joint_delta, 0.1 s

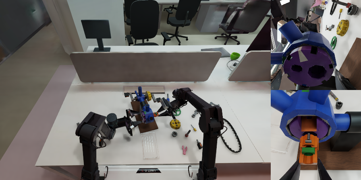R joints 12 120 98 -74 -57 -99, 356 -92 127, -23 82 -53, 96 26 -1, 25. L joints -19 110 32 81 55 76, 321 30 138, 26 -97 0, -23 -6 -97, 77. Camera -120 72 890, 67 0 -74, -1 -100 0

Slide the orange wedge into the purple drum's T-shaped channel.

R499494495495482501475 L500500500500500500459
